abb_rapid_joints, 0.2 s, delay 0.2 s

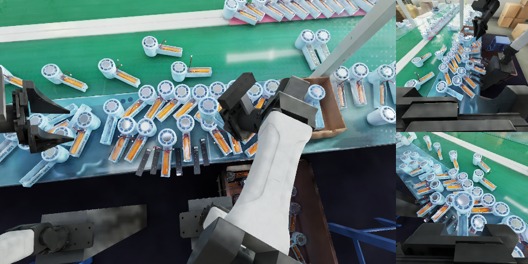R joints -34 81 63 -63 -43 -72, 258 -300 138, 48 50 -72, 68 -73 -5, 23. L joints 0 79 73 -64 53 67, 274 118 208, 20 -80 -57, -97 -23 -1, 74. Camera 71 -192 671, 32 -3 -95, -10 -100 0
T_ROB_R: MoveAbsJ [-33.7,80.7,63.4,-62.9,-42.9,-71.7], vmax, fine, tool0;
T_ROB_R: g_MoveTo 22.6;
T_ROB_L: MoveAbsJ [0.0,79.4,72.9,-64.0,53.2,66.8], vmax, fine, tool0;
T_ROB_L: g_MoveTo 74.0;

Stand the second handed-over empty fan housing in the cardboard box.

T_ROB_R: MoveAbsJ [-49.6,91.5,74.0,-49.1,-35.3,-51.9], vmax, fine, tool0;
T_ROB_R: g_MoveTo 0.0;
T_ROB_L: MoveAbsJ [0.4,79.5,71.4,-64.0,52.7,66.7], vmax, fine, tool0;
T_ROB_L: g_MoveTo 73.6;
